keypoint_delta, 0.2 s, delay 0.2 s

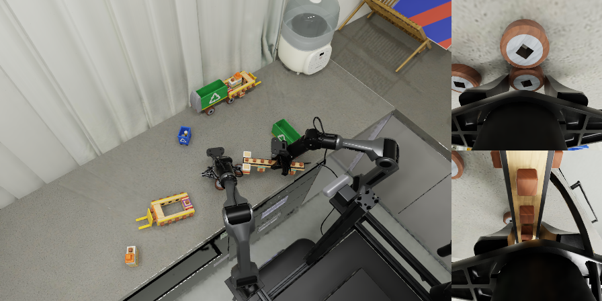R 203 1155 648, -53 85 -5, -9 -12 -99, 31. L -33 1279 667, -6 92 38, -98 1 -19, 51. Camera 1302, 0 85 52, 100 0 0

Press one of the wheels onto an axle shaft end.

R500500500497496469503504531 L499465497539501507459502493
